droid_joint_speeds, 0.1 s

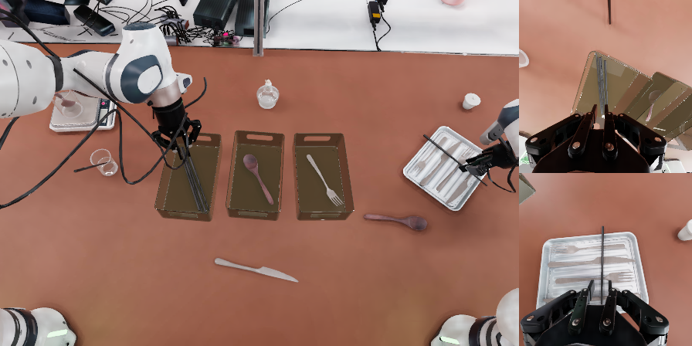R joints -28 20 12 -138 50 161 -105, 501 -648 36, 25 24 -94, 67 -74 -1, 33. L joints -19 26 -11 -107 -12 119 -43, 475 207 117, -32 -13 -94, 35 -94 1, 20. Camera -5 5 961, 45 -1 -89, 1 -100 2

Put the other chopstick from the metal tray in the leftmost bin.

[0.00, 0.04, 0.01, 0.03, 0.01, 0.02, -0.01, 0.64, 0.20, -0.16, 0.01, -0.15, -0.06, -0.10, 0.30, 0.77]
